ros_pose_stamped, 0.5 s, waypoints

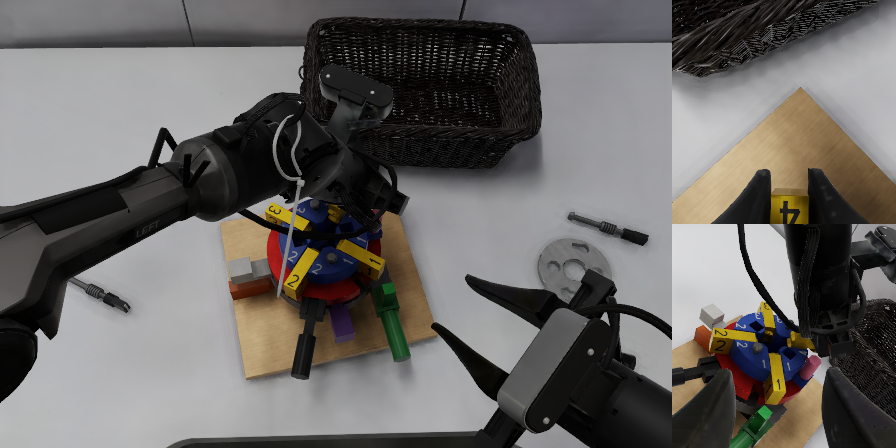R 171 -94 247, 68 66 -33, 73 -57 37, 39. L 370 -21 124, 43 -28 -86, -51 -86 2, 14. Camera -9 9 698, 50 -1 -87, -1 -100 1
right_pose: {position: {x: 0.1713, y: -0.0938, z: 0.2473}, orientation: {x: -0.679, y: -0.451, z: -0.570, w: 0.105}}
right_gripper: {position: 0.0390}
left_pose: {position: {x: 0.3698, y: -0.0205, z: 0.1244}, orientation: {x: 0.931, y: -0.251, z: 0.254, w: 0.079}}
left_gripper: {position: 0.0137}

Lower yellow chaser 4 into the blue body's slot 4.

right_pose: {position: {x: 0.1713, y: -0.0942, z: 0.2459}, orientation: {x: -0.679, y: -0.452, z: -0.569, w: 0.103}}
right_gripper: {position: 0.0396}
left_pose: {position: {x: 0.3676, y: -0.0194, z: 0.1135}, orientation: {x: 0.931, y: -0.254, z: 0.251, w: 0.076}}
left_gripper: {position: 0.0000}
